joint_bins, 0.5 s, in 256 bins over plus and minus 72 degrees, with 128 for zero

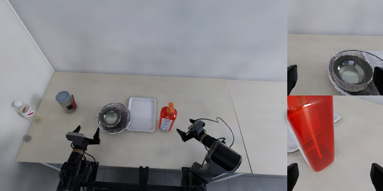R joints -26 84 -14 -87 -61 27, 259 -251 125, 68 56 -47, 63 -78 -1, 100. L joints -3 0 0 2 16 -3, 180 283 200, 97 -9 -23, -8 -100 3, 100. Camera -142 -16 1055, 54 2 -84, 5 -100 1

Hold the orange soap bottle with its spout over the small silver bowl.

129 138 124 123 123 121 255 128 128 128 128 128 128 255
